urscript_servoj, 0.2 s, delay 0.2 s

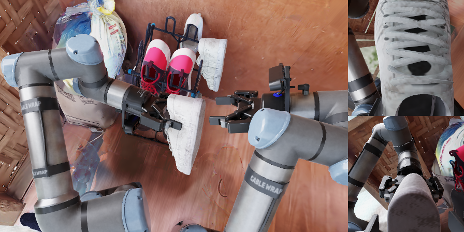R joints -87 -79 -62 -139 154 -71, 291 -87 708, -11 89 -44, 89 -11 -45, 88. L joints -59 -79 -81 -210 36 -22, 275 -32 651, -8 -99 10, 87 -12 -48, 83. Camera 3 -14 1227, 42 2 -91, 28 -95 11
servoj([-1.5245, -1.3747, -1.0761, -2.4244, 2.6860, -1.2308]) # right
rq_move(0) # right
servoj([-1.0330, -1.3741, -1.4196, -3.6582, 0.6330, -0.3790]) # left
rq_move(12) # left

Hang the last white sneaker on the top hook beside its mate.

servoj([-1.4639, -1.3130, -1.2071, -2.2189, 2.7044, -1.0734]) # right
rq_move(126) # left
